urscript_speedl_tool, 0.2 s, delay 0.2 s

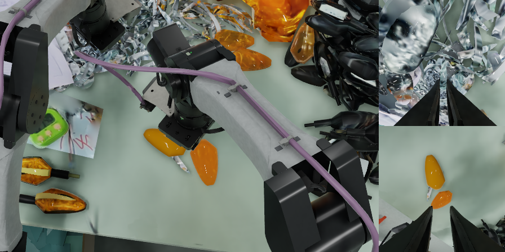R 69 747 270, 6 100 0, 58 -3 81, 30. L -110 807 487, 4 99 14, 73 6 -68, 10. Camera 839, 8 93 35, 100 -9 0

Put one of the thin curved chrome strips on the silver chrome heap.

speedl(in_tool([0.016, -0.009, 0.003, 0.02, 0.04, -0.26]), a=5) # right
rq_move(168) # right
speedl(in_tool([0.000, 0.000, 0.000, 0.00, 0.00, 0.00]), a=5) # left
rq_move(255) # left
